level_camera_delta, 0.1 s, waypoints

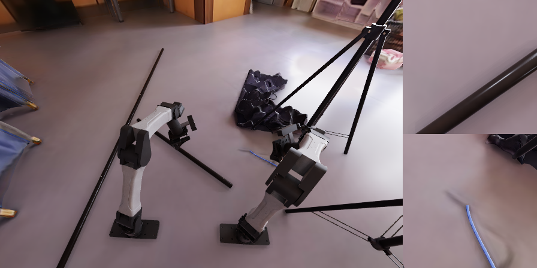R 356 686 434, -38 73 56, 87 9 48, 43. L -149 727 541, 23 97 1, 28 -6 -96, 58. Camera 800, -1 76 65, 100 1 0

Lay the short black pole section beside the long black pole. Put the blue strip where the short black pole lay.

R548546503506468496503 L505506516505591508499
